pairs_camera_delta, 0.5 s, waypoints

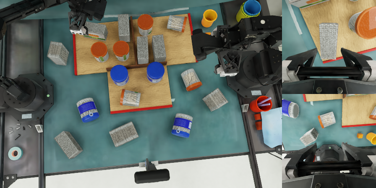R 251 -112 740, -6 21 98, -8 -97 21, 66. L -223 -286 926, 13 25 96, -19 96 -22, 66. Camera 930, -1 -21 -98

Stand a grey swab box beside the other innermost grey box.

R: position x=+0 y=+0 z=+0 rotation rx=+0.1 ry=+0.2 rz=+0.3 grip=+1 | L: position x=+5 y=+4 z=+20 rotation rx=+0.0 ry=+0.2 rz=+0.4 grip=-40
